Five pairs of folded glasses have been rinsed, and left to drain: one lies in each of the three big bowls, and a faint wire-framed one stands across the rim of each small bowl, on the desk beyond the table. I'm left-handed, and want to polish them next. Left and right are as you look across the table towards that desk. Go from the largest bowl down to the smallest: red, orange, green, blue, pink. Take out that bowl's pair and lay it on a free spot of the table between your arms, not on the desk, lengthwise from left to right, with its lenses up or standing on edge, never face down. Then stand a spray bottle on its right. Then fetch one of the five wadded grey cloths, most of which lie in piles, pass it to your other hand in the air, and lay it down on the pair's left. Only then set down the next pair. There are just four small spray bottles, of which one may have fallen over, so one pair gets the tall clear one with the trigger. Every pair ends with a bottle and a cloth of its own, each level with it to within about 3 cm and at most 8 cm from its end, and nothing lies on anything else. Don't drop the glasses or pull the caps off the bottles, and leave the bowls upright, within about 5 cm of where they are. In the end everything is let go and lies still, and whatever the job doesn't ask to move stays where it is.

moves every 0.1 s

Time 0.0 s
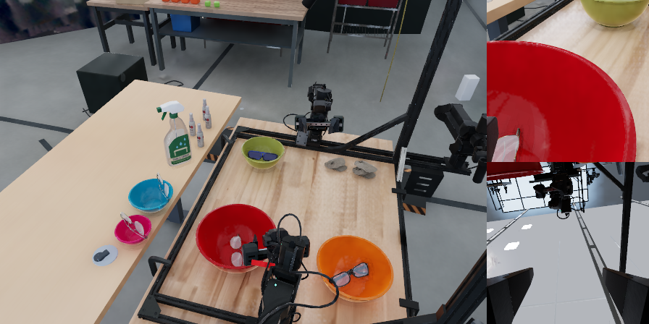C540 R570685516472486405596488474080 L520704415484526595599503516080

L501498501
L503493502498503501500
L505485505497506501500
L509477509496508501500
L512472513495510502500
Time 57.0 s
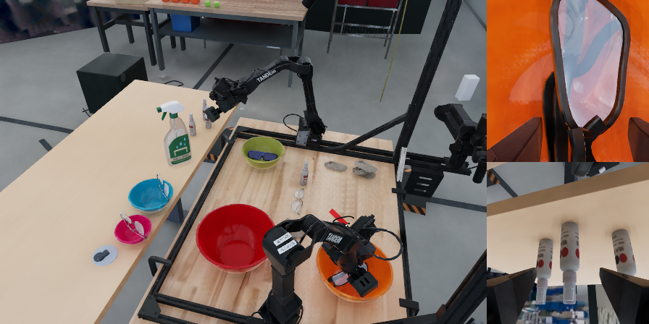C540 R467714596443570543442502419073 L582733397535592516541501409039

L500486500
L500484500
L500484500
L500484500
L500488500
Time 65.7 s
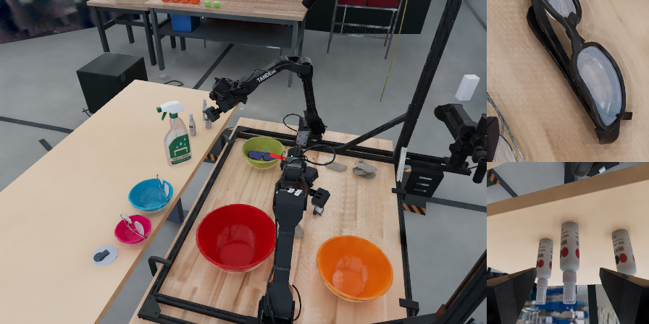C540 R467714596443570543442502419073 L563730472553582521563478426079

L484490481511520485500
L485487481513519485500
L485486481514517484500
L486485481516515485500
L486484482516512486500
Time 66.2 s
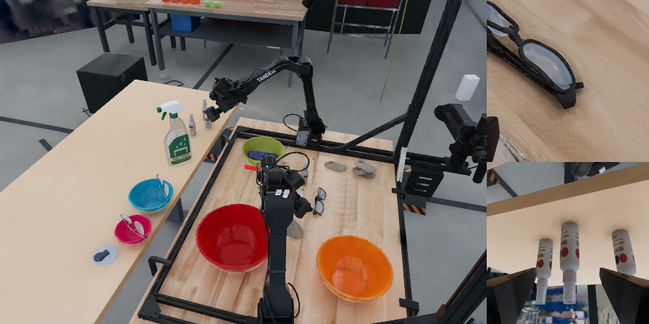C540 R467714596443570543442502419073 L556723463578559519533485407079

L488484484516510487500
L489485486515508489500
L491488489513505491500
L493491492509503493500
L497495494505502496500
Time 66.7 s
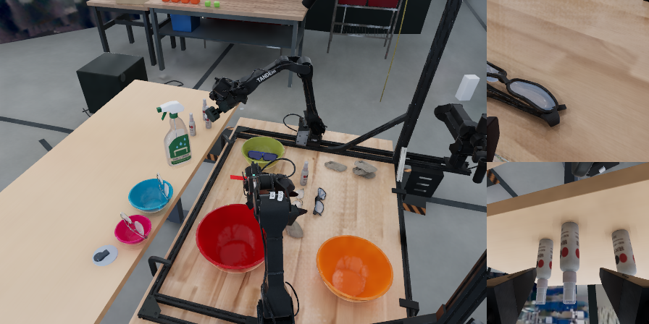C540 R467714596443570543442502419073 L551717457589541521522501403079

L499497497
hold
hold
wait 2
R496504503500500500494
R492508505500500500494
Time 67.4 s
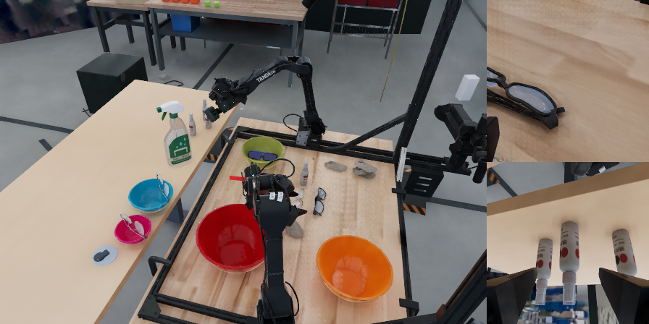C540 R466714596443570543442502419070 L551717457589540521522502402079

R491512505500500500494
R491511505
R491510506
R491510505
R493509504
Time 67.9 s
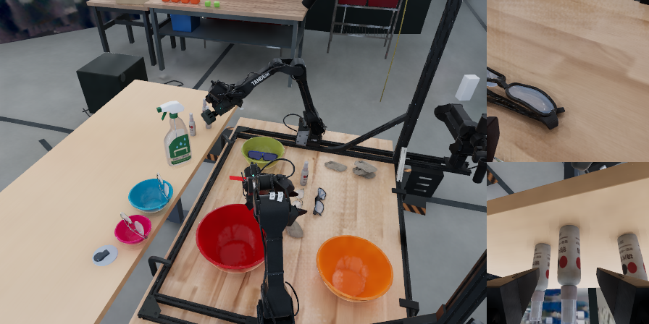C540 R462720599443570543442502419066 L551717457589540521522502402079

R494508503
R494507503
R496505502
R497504502
R498504502
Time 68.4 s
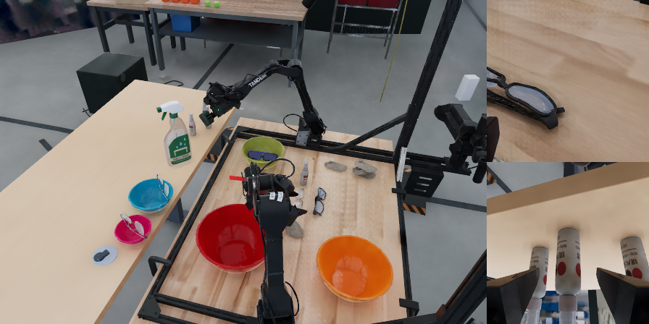C540 R459722600443570543442502419066 L551717457589540521522502402079

R498502501499499500494
R499501500500500500494
R500501499500500500488
R500501500500500500488
R501501500500500499488
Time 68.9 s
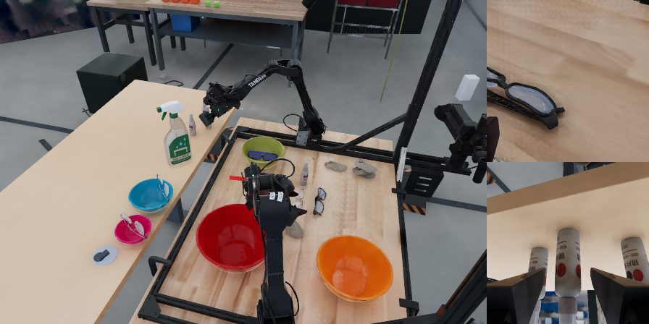C540 R459722600443570542442502419050 L551717457589540521522502402079

R500501500500500500488
R500501500500500500488
R500500500500500500488
R500500500500500500488
R500500500500500500488
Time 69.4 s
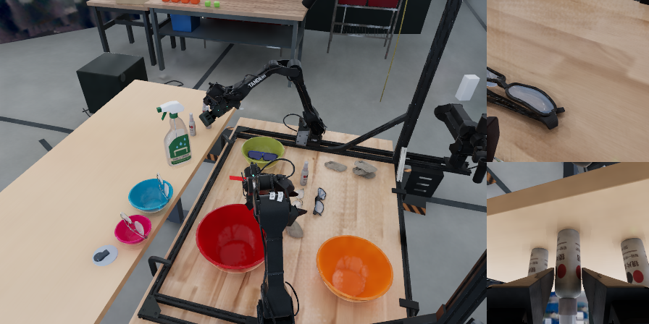C540 R459723600443570542442502419030 L551717457589540521522502402079

R500500500500500500488
R500500500500500500488
R500500500500500500494
R500500500500500500494
R500497500500500500494
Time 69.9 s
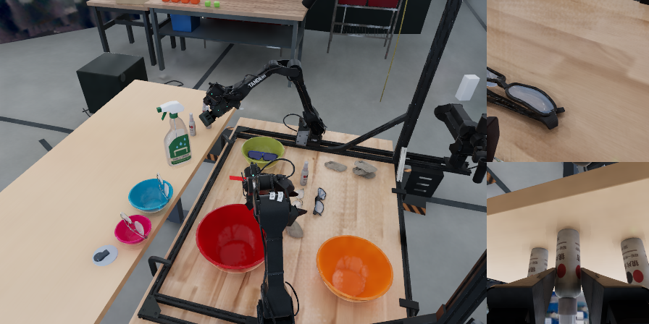C540 R459723600443570542442502419028 L551717457589540521522502402079

R500494500500500500504
R500489500
R500485500
R500484500
R500484500
